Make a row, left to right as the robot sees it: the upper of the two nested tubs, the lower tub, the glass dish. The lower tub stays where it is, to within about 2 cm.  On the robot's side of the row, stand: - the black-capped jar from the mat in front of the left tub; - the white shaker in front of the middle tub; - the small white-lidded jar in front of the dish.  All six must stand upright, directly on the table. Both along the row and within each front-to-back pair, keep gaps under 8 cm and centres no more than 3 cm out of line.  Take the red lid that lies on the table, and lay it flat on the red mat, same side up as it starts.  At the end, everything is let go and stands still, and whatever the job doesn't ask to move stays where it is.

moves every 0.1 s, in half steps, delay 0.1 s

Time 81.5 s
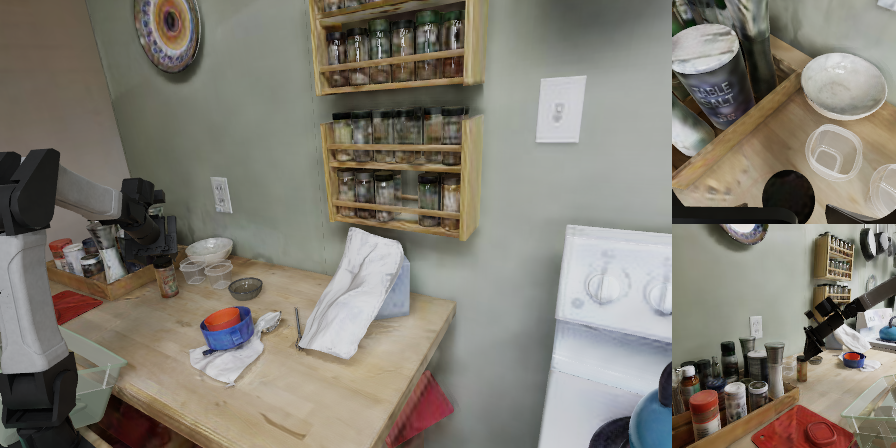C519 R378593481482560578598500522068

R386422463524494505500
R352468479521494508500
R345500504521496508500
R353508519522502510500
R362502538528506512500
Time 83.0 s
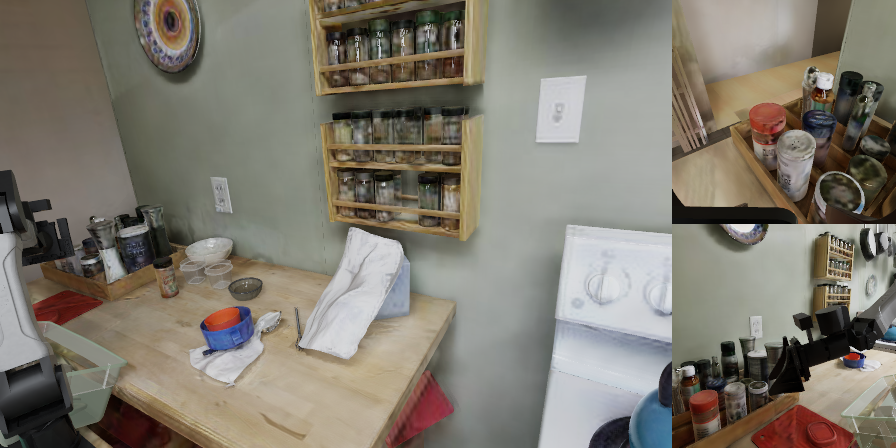C519 R304592495466526590593498536068

R500482529507504506500
R498486516505502505500
R493488510505502505500
R493488510505502505500
R493488510505502505500
R493488510505502504500
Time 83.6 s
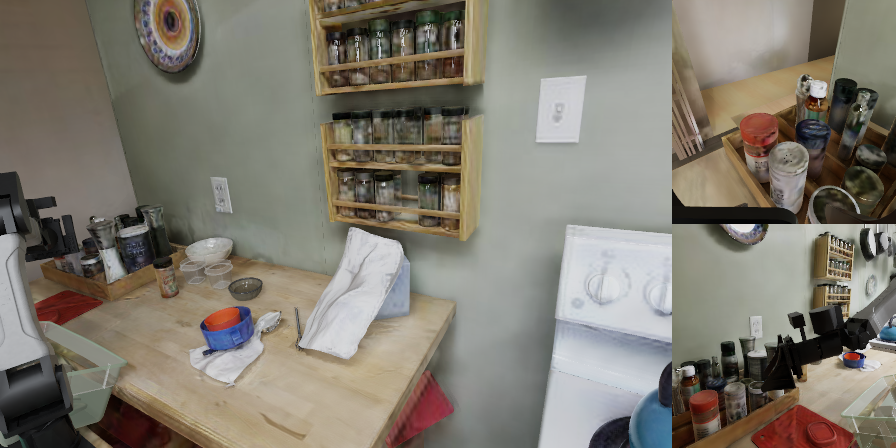C519 R305592497466525591594498535068

R496490507
R499492504
R501496502
hold
hold
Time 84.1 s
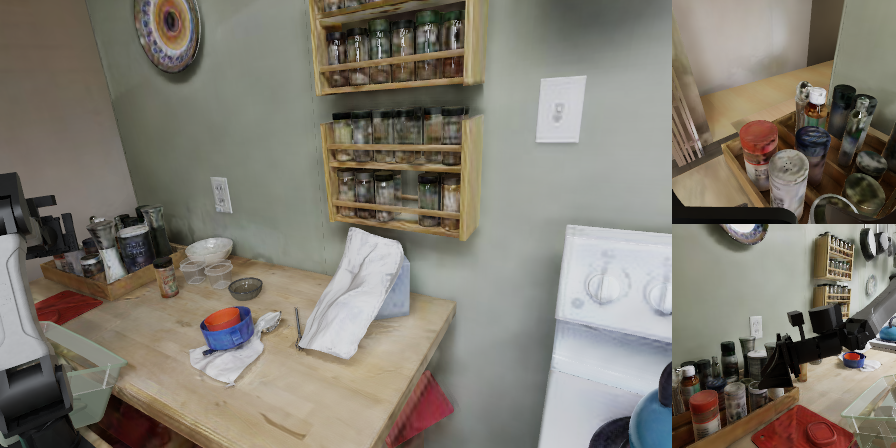C519 R304590498467523592594499534068

hold
R494512521498498499500
R486522542498496499500
R480530555498492499500
R488540551496490499500
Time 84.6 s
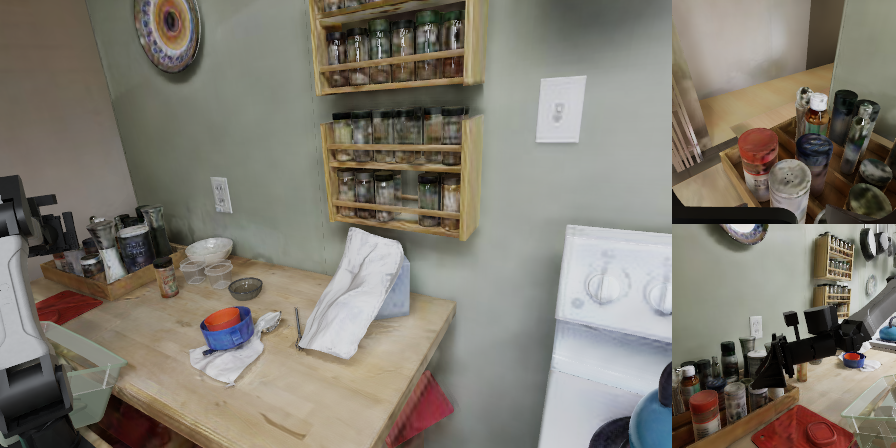C519 R302591504467520592594500534068

R491538539495488496500
R490532528493486496500
R488524520495486495500
R490520507495488495500
R493522504493488494500
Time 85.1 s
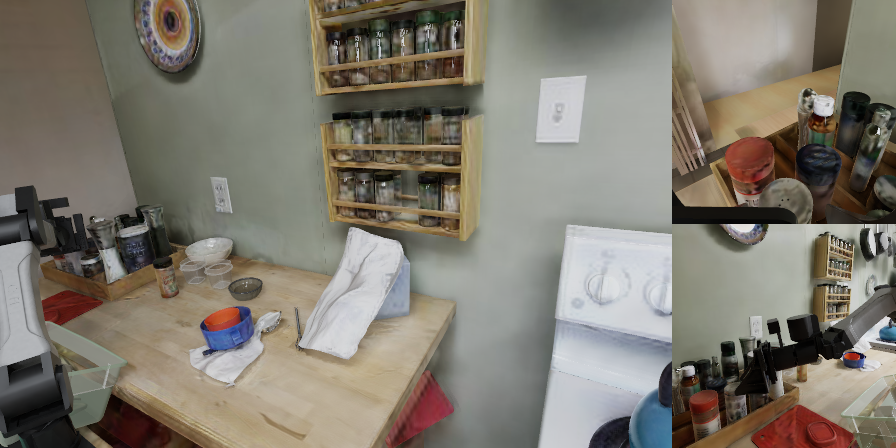C519 R300594512463519591593501538068

R494526507493488494500
R495528509494488492500
R497530510492488491500
R497532510492488491500
R497528503492490491500
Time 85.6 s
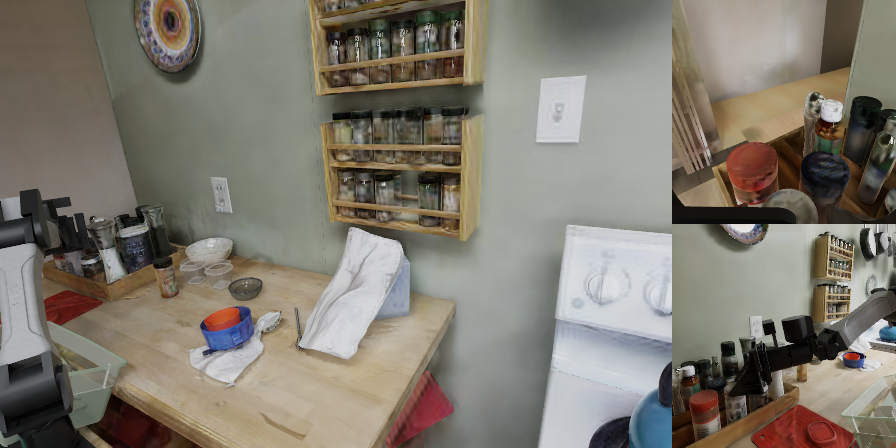C519 R299595515458519589591501542068

R499526498492492491500
R500526494492494491500
R500522494493494494500
R500522494493496494500
R502524492493496494500
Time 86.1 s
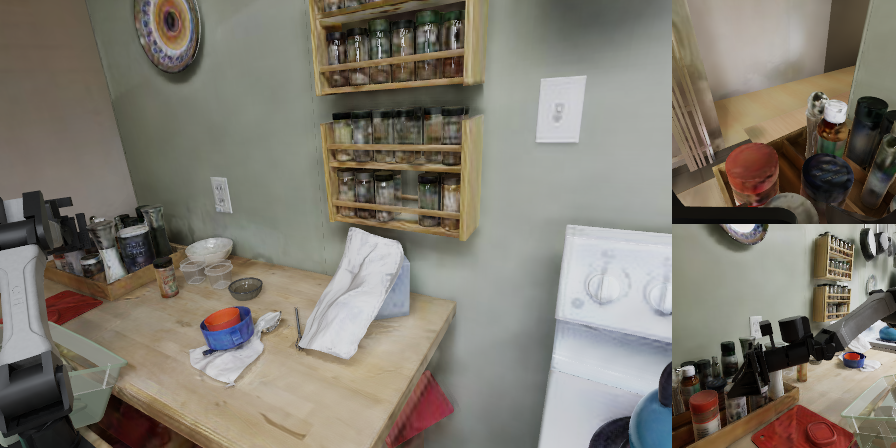C519 R298595516457520588590501544068

R504522495493496494500
R503516497495498495500
R503512497
R502506499
hold
